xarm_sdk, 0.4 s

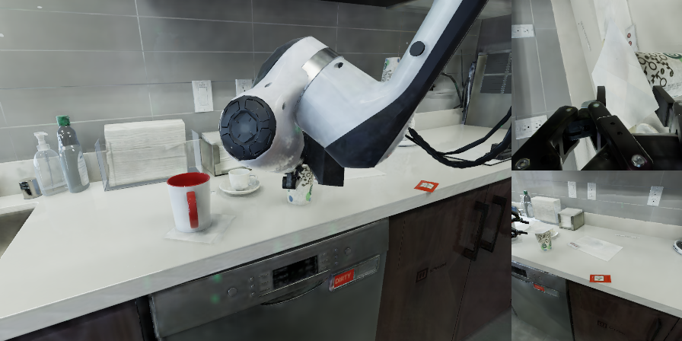R 552 77 137, 69 -64 -34, -25 23 -94, 48. Camera 37 400 302, 88 -37 -31, -40 -92 -4
arm.set_servo_cartesian([552.5, 76.5, 137.0, -109.9, 0.0, -132.5])
arm.set_gripper_position(465)

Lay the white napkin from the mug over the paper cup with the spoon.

arm.set_servo_cartesian([499.4, 126.2, 174.1, -110.1, 0.0, -132.9])
arm.set_gripper_position(531)
